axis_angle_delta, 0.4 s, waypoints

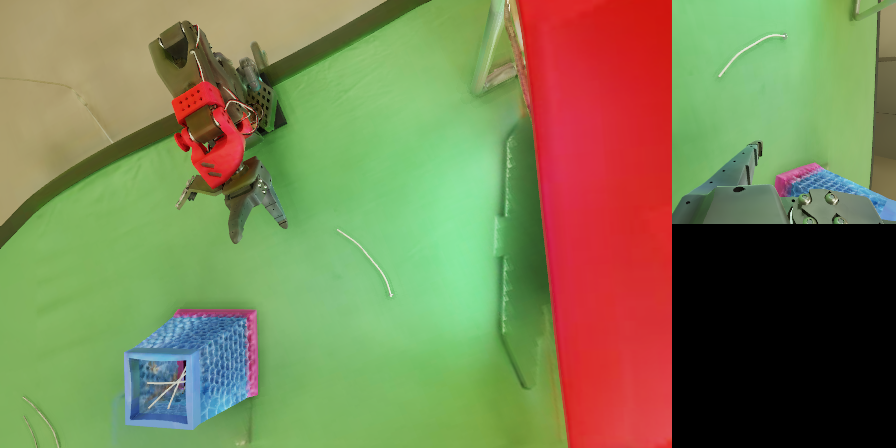R 172 6 94, 80 5 -60, 60 -12 79, 115. Camera 252 202 687, -9 -21 -97, 39 89 -23

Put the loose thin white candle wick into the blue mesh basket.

position: 1.1 0.8 -0.1; rotation: -0.60 0.09 0.80 5.0; gripper: 8.1
